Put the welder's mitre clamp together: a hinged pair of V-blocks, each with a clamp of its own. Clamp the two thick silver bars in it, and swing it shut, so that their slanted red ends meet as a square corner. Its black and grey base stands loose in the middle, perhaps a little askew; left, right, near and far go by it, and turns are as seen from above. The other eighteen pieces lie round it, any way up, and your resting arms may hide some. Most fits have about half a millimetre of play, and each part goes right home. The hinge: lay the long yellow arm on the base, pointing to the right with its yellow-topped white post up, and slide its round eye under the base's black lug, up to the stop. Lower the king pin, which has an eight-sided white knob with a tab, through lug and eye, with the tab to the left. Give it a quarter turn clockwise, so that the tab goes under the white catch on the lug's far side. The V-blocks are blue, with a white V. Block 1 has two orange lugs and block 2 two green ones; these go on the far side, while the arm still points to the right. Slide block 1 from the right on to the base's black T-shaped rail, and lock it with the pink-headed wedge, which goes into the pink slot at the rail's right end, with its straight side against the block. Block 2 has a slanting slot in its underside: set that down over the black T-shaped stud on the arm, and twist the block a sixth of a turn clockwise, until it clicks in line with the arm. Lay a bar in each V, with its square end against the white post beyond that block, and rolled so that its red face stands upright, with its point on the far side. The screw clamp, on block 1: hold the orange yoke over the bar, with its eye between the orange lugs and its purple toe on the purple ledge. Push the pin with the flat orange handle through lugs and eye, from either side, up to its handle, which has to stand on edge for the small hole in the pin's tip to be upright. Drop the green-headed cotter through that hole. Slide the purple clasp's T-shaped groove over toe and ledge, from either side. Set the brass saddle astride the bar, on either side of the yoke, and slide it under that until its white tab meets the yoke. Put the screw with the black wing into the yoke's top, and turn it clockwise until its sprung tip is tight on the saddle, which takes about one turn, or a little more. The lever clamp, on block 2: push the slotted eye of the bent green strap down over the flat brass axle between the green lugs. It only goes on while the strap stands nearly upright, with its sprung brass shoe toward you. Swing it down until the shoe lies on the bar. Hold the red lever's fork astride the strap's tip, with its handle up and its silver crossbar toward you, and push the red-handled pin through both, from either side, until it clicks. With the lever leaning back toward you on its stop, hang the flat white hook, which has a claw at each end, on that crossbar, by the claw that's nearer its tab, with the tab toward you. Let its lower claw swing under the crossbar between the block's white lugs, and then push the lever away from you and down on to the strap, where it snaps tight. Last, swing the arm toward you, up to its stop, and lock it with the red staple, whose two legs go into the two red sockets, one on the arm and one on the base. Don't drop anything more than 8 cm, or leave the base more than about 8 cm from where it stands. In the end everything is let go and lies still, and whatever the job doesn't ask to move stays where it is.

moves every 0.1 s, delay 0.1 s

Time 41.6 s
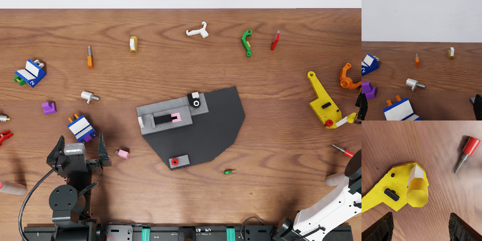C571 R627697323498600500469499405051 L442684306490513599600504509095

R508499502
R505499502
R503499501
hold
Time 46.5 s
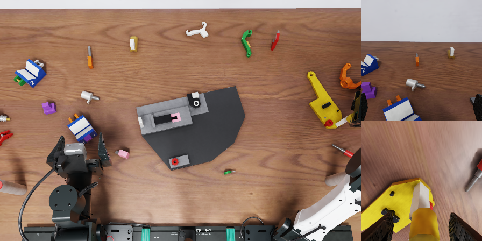C571 R629707324500600500470500405051 L442684306490513599600504509095

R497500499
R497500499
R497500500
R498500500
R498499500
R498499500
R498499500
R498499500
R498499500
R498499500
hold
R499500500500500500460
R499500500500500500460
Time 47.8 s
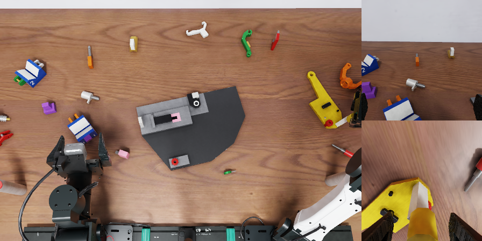C571 R629707324500600500470500405030 L442684306490513599600504509095

R499500500500500500470
R499499501501500500479
R499499500501500500479
R499499500500500500479
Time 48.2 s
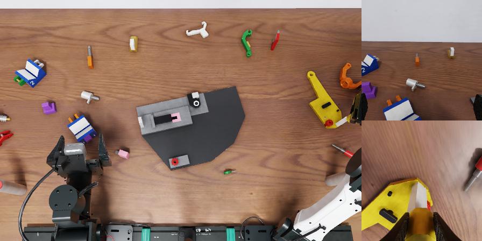C571 R629707324500600500470500405022 L442684306490513599600504509095

R498491499 L504499501499502499500
R499483500 L509498503498504499500
R498470502501499500490 L515496505496507498500
R499458508503497499490 L519491506497509497500
R493461521506489497490 L524483508498511495500
R485470532508481496490 L530478510498513494500
